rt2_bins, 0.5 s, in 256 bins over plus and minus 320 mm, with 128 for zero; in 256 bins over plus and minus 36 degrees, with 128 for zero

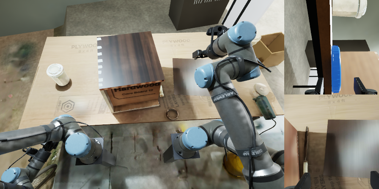R 375 -373 407, 47 -2 -88, -3 -100 0, 88. L 120 532 12, 91 -41 0, 0 0 100, 50. Camera -162 -15 1014, 48 -3 -88, -6 -100 0

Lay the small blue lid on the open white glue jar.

0 128 128 128 128 128 128 0 136 125 127 128 128 128 108
